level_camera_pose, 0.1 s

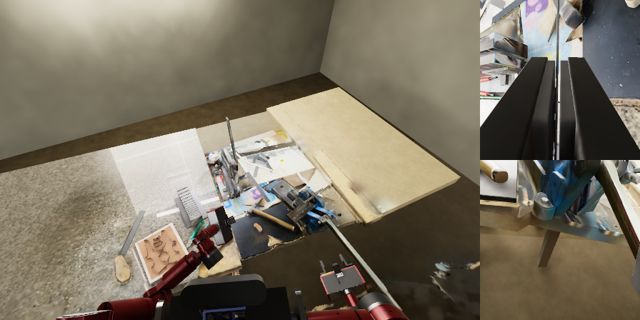R 359 1101 413, -8 36 93, 94 -29 19, 78. L -84 1053 602, 35 66 66, 29 60 -75, 2. Camera 1230, -3 73 68, 100 4 0
R590775353492536593594471519078 L479763400535566566529560425002

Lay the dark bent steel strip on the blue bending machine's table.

R589775354492536593594472519076 L479763400535566566529560425000
